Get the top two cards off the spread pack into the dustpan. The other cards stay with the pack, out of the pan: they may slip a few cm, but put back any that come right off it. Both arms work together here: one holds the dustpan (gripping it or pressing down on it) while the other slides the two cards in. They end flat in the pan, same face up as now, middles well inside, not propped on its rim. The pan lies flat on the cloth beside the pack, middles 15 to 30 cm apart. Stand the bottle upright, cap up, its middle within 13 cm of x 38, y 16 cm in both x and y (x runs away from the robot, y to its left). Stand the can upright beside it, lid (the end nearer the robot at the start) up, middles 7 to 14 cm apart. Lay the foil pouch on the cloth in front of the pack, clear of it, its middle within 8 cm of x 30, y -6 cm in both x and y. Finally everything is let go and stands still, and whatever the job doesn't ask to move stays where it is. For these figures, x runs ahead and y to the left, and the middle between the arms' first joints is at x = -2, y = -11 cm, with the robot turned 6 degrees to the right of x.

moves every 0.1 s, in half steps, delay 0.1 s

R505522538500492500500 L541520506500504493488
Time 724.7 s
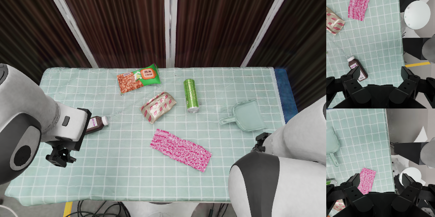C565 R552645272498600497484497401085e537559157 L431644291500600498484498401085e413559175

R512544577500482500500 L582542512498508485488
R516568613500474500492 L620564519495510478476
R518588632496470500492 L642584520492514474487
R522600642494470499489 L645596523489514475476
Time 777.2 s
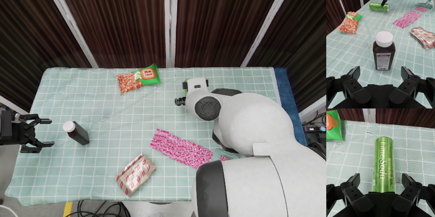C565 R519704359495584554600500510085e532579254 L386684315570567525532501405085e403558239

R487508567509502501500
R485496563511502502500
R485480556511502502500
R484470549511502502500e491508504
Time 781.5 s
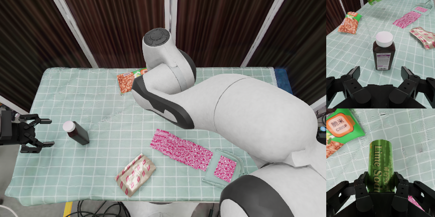C565 R489683354501600504596501470051e539577252 L386684315570567525532501405085e403558239

R375462452454530519490
R375466452453530520490
R375470452453532523490
R376470450454532526490
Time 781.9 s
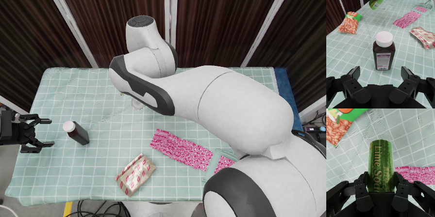C565 R471679346491598482589500455051e535582257 L386684315570567524532501405085e403558239

R377472451456532527490
R380472451456530530490
R385476451458530531490
R387478450458530531490
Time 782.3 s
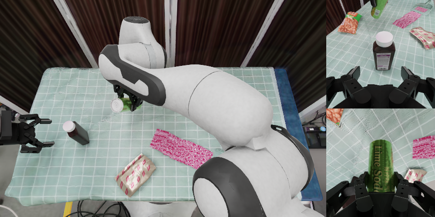C565 R453679338473590466580501440051e532590262 L386684315570567524532501405085e403558239

R395484453459530533490
R399488455462530536490
R406494462465532539490
R415498463466532540490
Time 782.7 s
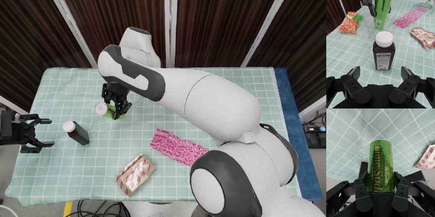C565 R437681332454577455570500428051e531596265 L386684315570567524532501405085e403558239

R432506461470528538490
R444510461472524535490
R458512465482516526490
R467510470489508519490
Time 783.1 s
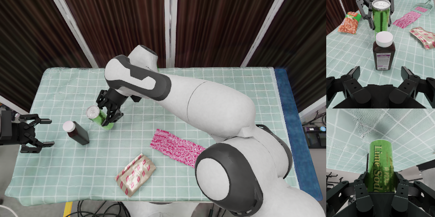C565 R426688328436562454558499418051e533603269 L386684315570567524532501405085e403558239

R478492478496502514490
R486472485500498512490
R491460488503496511490
R493454489503496511490
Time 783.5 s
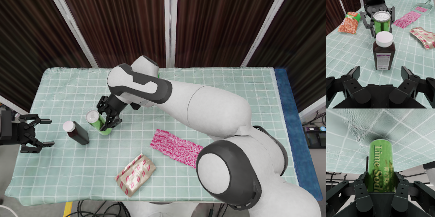C565 R424694326433558454554497416051e534607270 L386684315570567524532501405085e403558239

R495454490504496509490
R496456491502496508490
R497456489502496508490
R497458489502496508490
R497458489502496508490
R497458489502496508490
R497458489502496508490
R497458489502496508490
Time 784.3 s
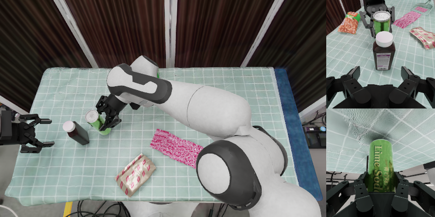C565 R423693326432558454554497416051e534606270 L386684315570567524532501405085e403558239

R499462490502496508490
R505472489501496505490
R509484489
R510492487
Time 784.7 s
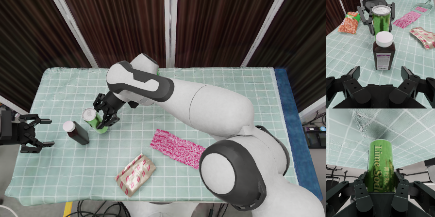C565 R422689326430555454555500416051e535606270 L386684315570567524532501405085e403558239

R509496489
R507496488
R506494490
R506494490
R506494490
R506494490
R506494490
R506494490
R507494492
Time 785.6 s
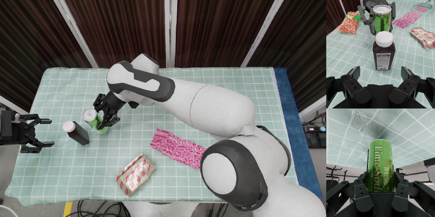C565 R422689326430555454555501417051e536605270 L386684315570567524532501405085e403558239

R507496492
R505496496
R504498498
hold
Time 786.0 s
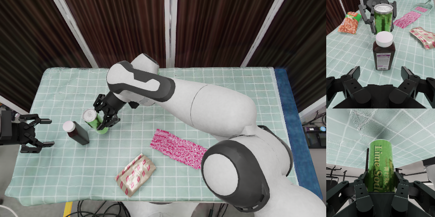C565 R422688325431555454556501417051e536604270 L386684315570567524532501405085e403558239

hold
hold
hold
hold
hold
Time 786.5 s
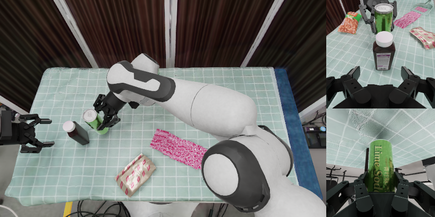C565 R423688325431555453556500417051e536604270 L386684315570567524532501405085e403558239

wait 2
R504512500
R506524501
R511536502
R512546500
R504544500
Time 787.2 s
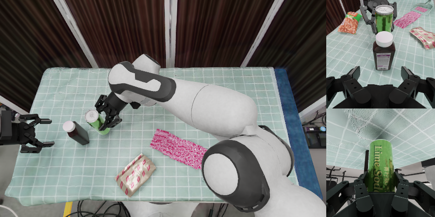C565 R424690325431556453556500417051e536604270 L386684315570567524532501405085e403558239

R497542501
R492538502
R488538504
R489532507
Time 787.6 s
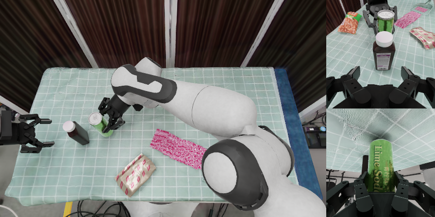C565 R426694324432556452557499418051e537605270 L386684315570567524532501405085e403558239

R488526509
R487522511502504501534
R486518512502504501534
R486518512502504501534
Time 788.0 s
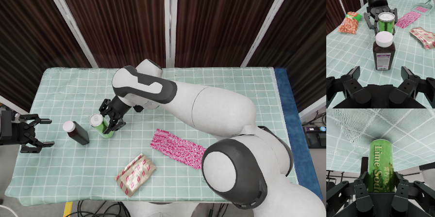C565 R426695323432555452557499418055e537606270 L386684315570567524532501405085e403558239

R486518512502504501527
R488518512502504501515
R488520512
R488520512
